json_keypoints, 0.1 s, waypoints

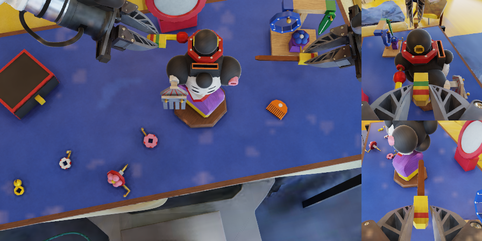R 407 -283 367, 15 77 -62, 98 -20 -1, 17. L 451 26 440, -16 -79 -60, -98 21 -1, 17. Camera 78 31 1036, 34 -5 -94, -15 -99 0
{"right": {"points": [389.4, -375.5, 441.5, 389.5, -279.6, 367.1, 425.3, -286.8, 366.9]}, "left": {"points": [470.7, 120.1, 511.0, 433.4, 29.4, 439.5, 469.5, 21.8, 439.7]}}

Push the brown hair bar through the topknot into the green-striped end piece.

{"right": {"points": [388.3, -340.4, 488.8, 397.2, -243.9, 417.4, 416.8, -247.6, 417.6]}, "left": {"points": [470.8, 121.2, 510.5, 441.8, 28.3, 439.6, 461.4, 24.3, 439.7]}}
